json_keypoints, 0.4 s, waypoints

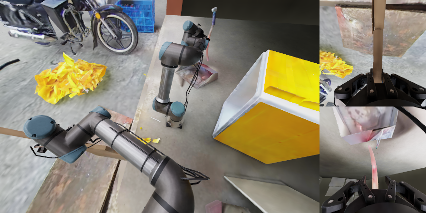R -199 -980 586, -70 -47 -54, 57 -82 -1, 69. L 637 164 622, 57 -2 -82, -5 100 -6, 27. Camera 63 264 1239, 8 -53 -85, -99 -16 0
{"right": {"points": [-115.3, -923.0, 650.1, -224.1, -943.6, 586.1, -173.5, -1016.3, 584.9]}, "left": {"points": [568.6, 166.6, 720.9, 635.9, 187.6, 621.0, 638.1, 141.1, 623.6]}}

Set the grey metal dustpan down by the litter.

{"right": {"points": [-134.9, -935.8, 636.6, -240.7, -960.6, 572.7, -196.8, -1024.2, 571.5]}, "left": {"points": [568.4, 166.6, 721.2, 636.3, 174.4, 622.0, 637.3, 154.4, 623.1]}}
